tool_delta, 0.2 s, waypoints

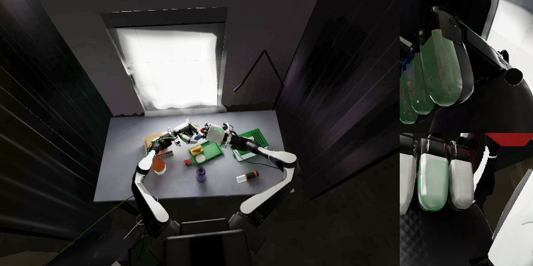R -1 1055 622, -64 76 -3, 76 64 -3, 57, tips 47 111 72, 48 31 76, 23 73 8, 36 71 -7, 49 71 -22. L -44 1140 639, 91 -12 -40, 41 2 91, 29, tips 28 -100 76, 28 -43 79, 18 -73 13, 35 -70 1, 50 -70 -13. Camera 1280, -2 86 51, 100 2 0

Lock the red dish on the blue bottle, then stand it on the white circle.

R499492504500500500457t500500500i500500500l500500500 L500500499500500500471t500500500
